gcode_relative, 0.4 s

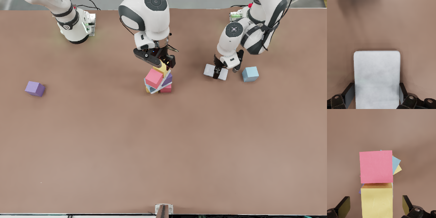R 345 -10 217, 3 0 -100, -51 -86 -2, 86. L 268 303 5, 0 0 -100, 95 -32 0, 73. Camera 856 27 1053, -33 -2 -94, 0 100 -2

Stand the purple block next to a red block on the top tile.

T1 G91 G1 X4.1 Y-59.0 Z0.7 A0.1 B0.3 C1.6 S85.8
T2 G91 G1 X3.4 Y-13.9 Z36.5 A-0.1 B0.1 C-0.4 S32.5
